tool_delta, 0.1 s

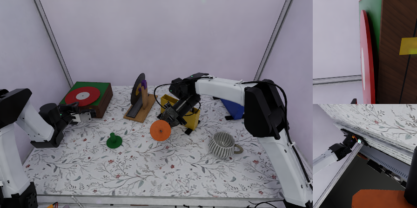R -1 494 432, -74 38 -55, 65 59 -47, 20. L -396 548 641, 10 14 98, -2 99 -14, 16. Camera 654, -1 65 76, 100 2 0

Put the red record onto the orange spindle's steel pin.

R500500500500500500480 L500489499501500500484
